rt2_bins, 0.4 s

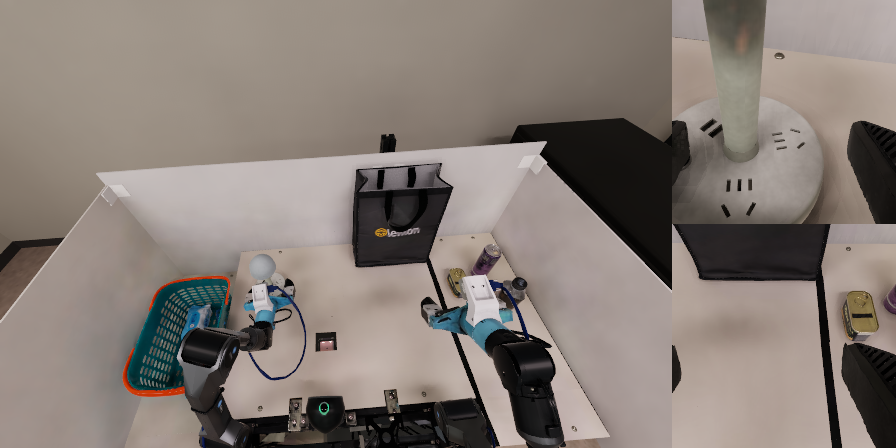R 201 -283 316, 75 0 -66, 2 -100 2, 92. L 438 216 54, 94 -2 -34, 2 -99 10, 91. Camera -79 -7 931, 67 -2 -74, -7 -100 -3

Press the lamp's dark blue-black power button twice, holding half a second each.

0 128 128 128 128 128 128 0 128 128 130 127 128 129 0
